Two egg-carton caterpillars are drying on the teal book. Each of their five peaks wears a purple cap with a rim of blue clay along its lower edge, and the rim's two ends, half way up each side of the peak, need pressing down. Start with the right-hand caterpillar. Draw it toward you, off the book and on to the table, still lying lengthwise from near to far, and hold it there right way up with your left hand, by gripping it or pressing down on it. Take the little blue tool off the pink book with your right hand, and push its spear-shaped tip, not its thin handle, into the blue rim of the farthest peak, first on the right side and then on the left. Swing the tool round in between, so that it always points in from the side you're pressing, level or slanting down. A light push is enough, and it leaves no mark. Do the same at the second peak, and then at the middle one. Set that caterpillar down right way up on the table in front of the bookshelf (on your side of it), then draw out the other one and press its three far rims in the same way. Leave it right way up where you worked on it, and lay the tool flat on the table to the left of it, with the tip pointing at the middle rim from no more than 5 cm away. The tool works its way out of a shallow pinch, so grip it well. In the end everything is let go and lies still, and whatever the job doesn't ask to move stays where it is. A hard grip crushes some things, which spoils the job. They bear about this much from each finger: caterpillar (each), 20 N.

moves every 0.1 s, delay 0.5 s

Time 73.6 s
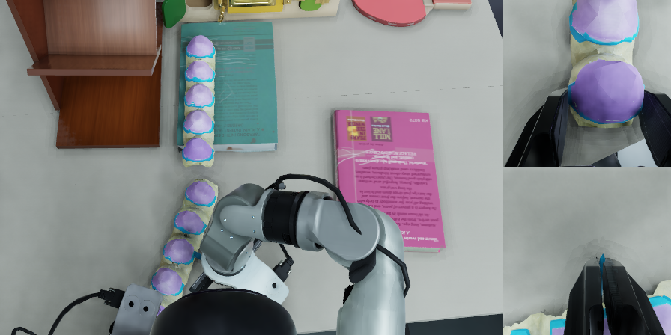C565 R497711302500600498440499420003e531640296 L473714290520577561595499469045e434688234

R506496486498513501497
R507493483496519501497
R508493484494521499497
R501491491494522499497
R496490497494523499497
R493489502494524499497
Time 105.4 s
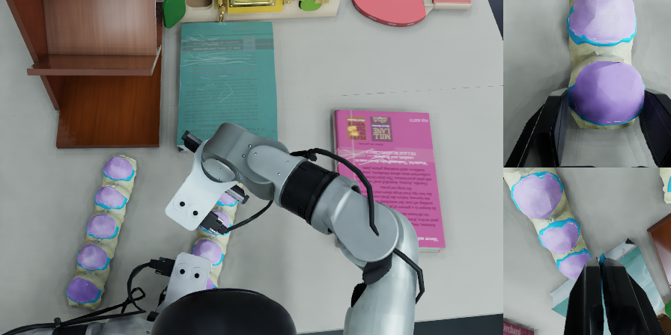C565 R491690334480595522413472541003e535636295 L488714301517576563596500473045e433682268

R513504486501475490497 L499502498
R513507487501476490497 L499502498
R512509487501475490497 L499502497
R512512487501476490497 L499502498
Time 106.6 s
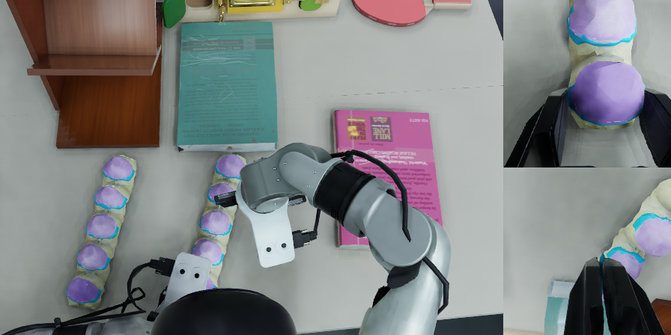C565 R509699325500598518406506467003e542636294 L488714301517576562596500473045e433682268

R503516500500478488497 L499502498
R501510501500485491497 L499502498
R501505505500485491497 L499502498
R500502507500485491497 L499502498
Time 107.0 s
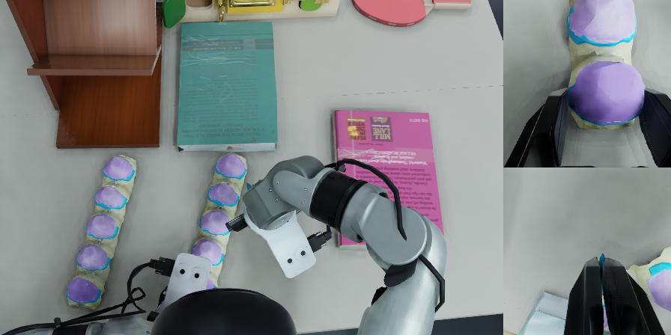C565 R514707323509597521421520443003e541639295 L488714301517576562596500473045e433682268

R500500507500486491497 L499502498
R500497507501488492497 L499502497
R499496507500489492497 L499502497
R499495508500489493497 L499502498
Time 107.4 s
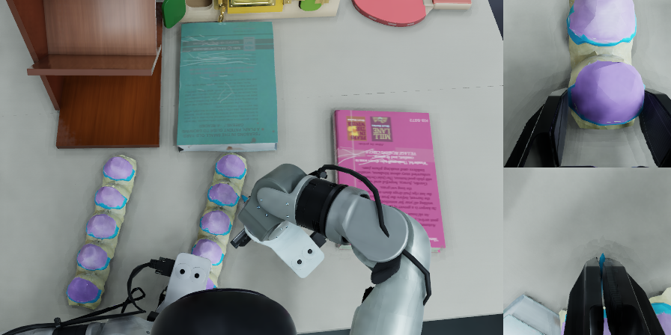C565 R515711323514596524434527430003e538641296 L488714301517576562596500473045e433682268

R498496506500493495497 L499502498
R495497504501496497497 L499502498
R494497503 L499502498
R495497502 L499502498
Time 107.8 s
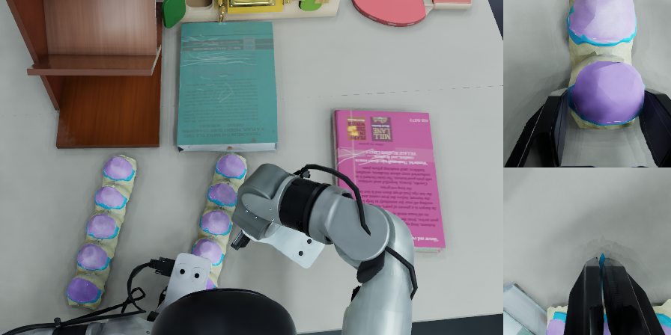C565 R514711326518595526447532421003e534641296 L488714301517576562596500473045e433682268

R496497501 L499502498
R496497501 L499502498
R496498501 L499502498
R496497501 L499502498
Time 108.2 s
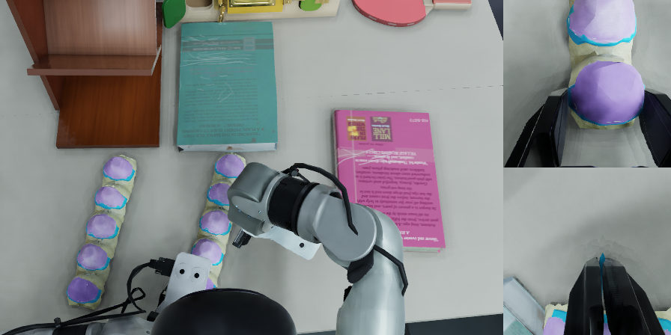C565 R514711327521594527452534419003e531641296 L488714301517576562597500474045e433682268

R496498500 L499501498
R497499500 L499501498
R497499499 L499502498
R498500499 L500502498
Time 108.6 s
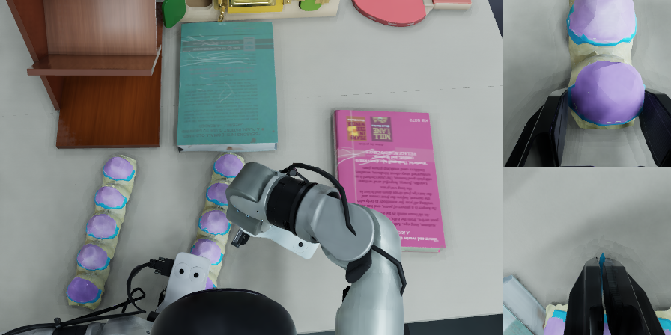C565 R514711327522594527453534419003e530641296 L488714301517576562597500474045e433682268

R498500499 L500501498
L500501498
R502500493499505503497 L500501498
R506500486499511506497 L500501498
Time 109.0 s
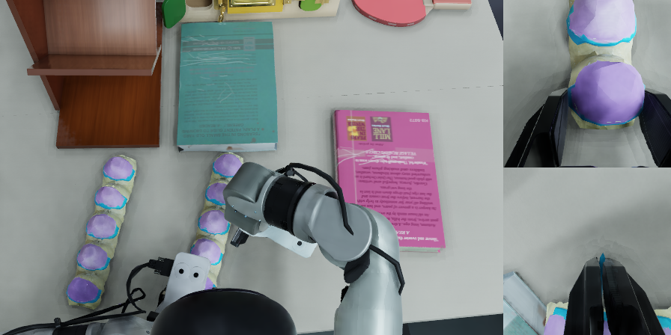C565 R513710328522594528454535419003e531641296 L488714301516576563597500474045e433682268

R509497482499517509497 L500502498
R510496480497520509497 L500501498
R501491486497520510497 L500501498
R495489492497521510497 L500501498
R492486498497521510497 L500501498
R491484500497522510497 L500501498
R491483503497522510497 L500501498
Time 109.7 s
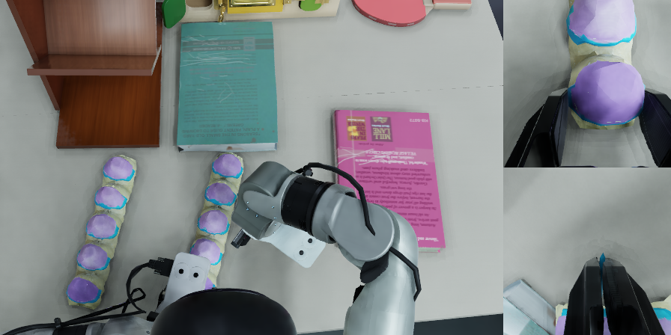C565 R515708324517595526437530428003e536639296 L488714301516576563597500474045e433682268

R489482503497523510497 L500502498
R489483504496523510497 L500502498
R488484504496523510497 L500501498
R487486504496522510497 L500501498
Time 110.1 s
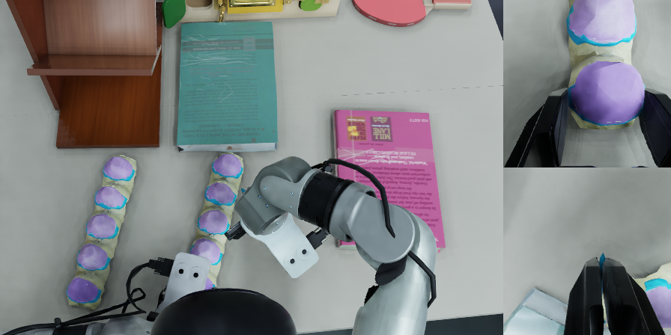C565 R512703323510597520419520445003e539637295 L488714301516576563597500474045e433682268

R485486504496522509497 L500501498
R484488505496522509497 L500501498
R483489505496523509497 L500501498
R483491505496523510497 L500501498
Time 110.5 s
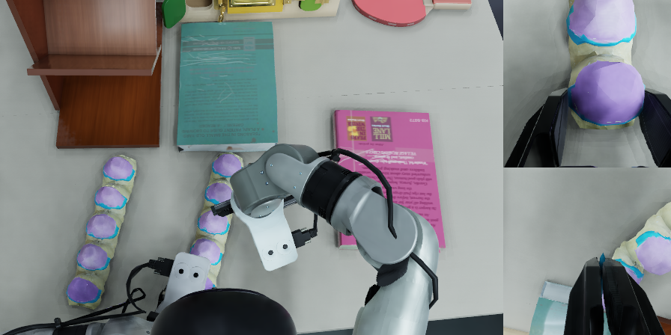C565 R507697325502599516406507468003e538635294 L488714301516576563597500474045e433682268

R482491505496523510497 L500502498
R481494505496523509497 L500502498
R481496505496523509497 L500501498
R481499505496523509497 L500501498
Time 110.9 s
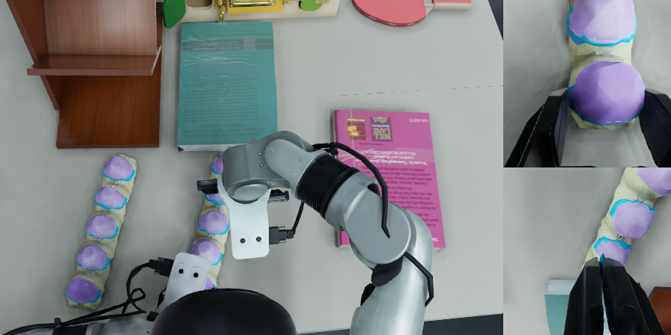C565 R500693326496599513400497493003e536634295 L488714301516576563597500474045e433682268

R482501505496523509497 L500501498
R481504504496523508497 L500501498
R482507504496524508497 L500501498
R481510504496524508497 L500502498
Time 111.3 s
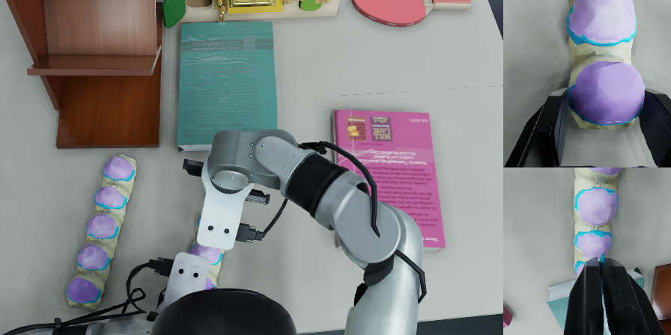C565 R493691327488599511403486520003e533634295 L488714301516576563597500474045e433682268

R483511505496525508497 L500502498
R484512505496524508497 L500501498
R485513505497524508497 L500501498
R486515505497524507497 L500501498
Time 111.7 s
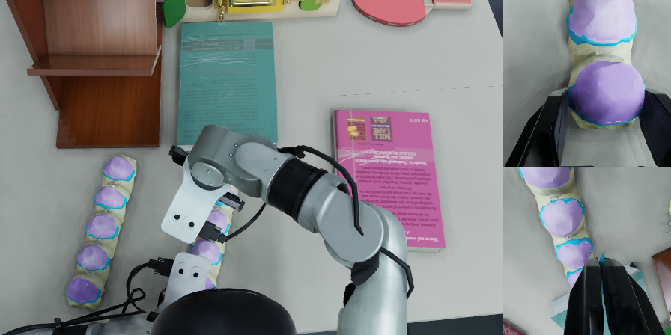C565 R485692328483598512413480544003e529636295 L488714301516576563597500474045e433682268

R486516505497524507497 L500501498
R488516507497525507497 L500501498
R490516508498525506497 L500501498
R496516509498525506497 L500502498
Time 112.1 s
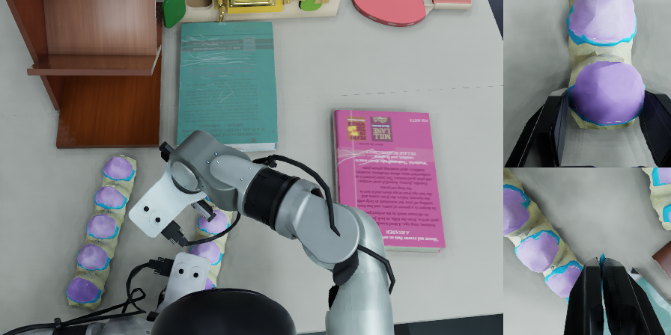C565 R478696329478597513431475568003e524640296 L488714301516576563597500474045e433682268

R501516509498524506497 L500502498
R504511508499517504497 L500502498
R505508508499515504497 L500501498
R506505510499516504497 L500501498
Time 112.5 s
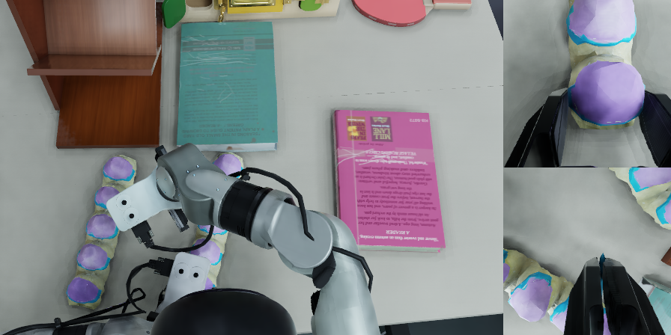C565 R472702329475595517454473584003e518645295 L488714301516576563597500474045e433682268

R506505509498515504497 L500501498
R507503508499513503497 L500501498
R508501508499511503497 L500501498
R508501507499511503497 L500501498
